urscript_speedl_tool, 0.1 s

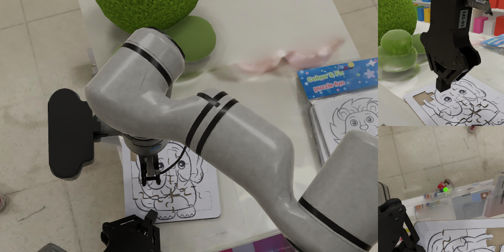R -54 799 285, -2 100 9, -10 -9 99, 0. L -53 826 212, 44 45 78, 87 0 -49, 0. Camera 839, 0 92 39, 100 0 0

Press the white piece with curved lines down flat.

speedl(in_tool([0.035, 0.044, 0.015, -0.40, 0.03, -0.05]), a=5) # right
rq_move(255) # right
speedl(in_tool([0.000, 0.000, 0.000, 0.00, 0.00, 0.00]), a=5) # left
rq_move(255) # left
